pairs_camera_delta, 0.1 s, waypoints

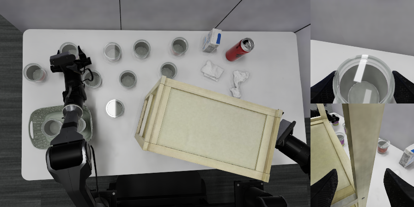R 279 38 696, -72 -57 39, 66 -73 15, 61. L -330 -201 869, -28 -81 51, 96 -25 13, 67. Camera 935, 11 -8 -99

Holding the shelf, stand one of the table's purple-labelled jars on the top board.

R: position x=+1 y=-2 z=+0 rotation rx=+0.4 ry=+0.3 rz=+0.6 grip=-1 | L: position x=+0 y=-4 z=-5 rotation rx=+0.7 ry=+0.0 rz=+0.5 grip=-9
